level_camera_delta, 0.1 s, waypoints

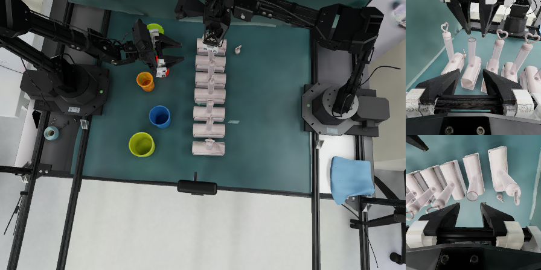R 51 725 451, 1 100 -6, 29 5 96, 37. L -69 749 434, 95 24 21, 22 -1 -98, 42. Camera 901, 1 98 20, 100 -1 0

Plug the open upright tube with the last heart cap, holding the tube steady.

R518500507493497501501 L524505506500501505501
